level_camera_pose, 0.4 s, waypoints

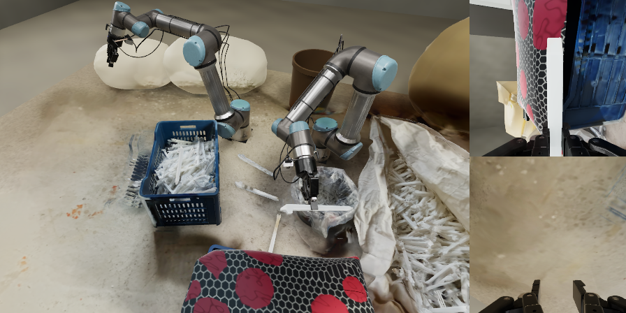R -707 674 1371, -47 87 -15, 47 10 -87, 42. L 264 733 464, 5 32 -95, -1 95 32, 16. Camera 1066, 0 72 69, 100 0 0
R323668593453587485547510413042 L566683366505532405499595532016

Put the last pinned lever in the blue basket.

R323668593453587485548510413042 L530686368492548413523586546000
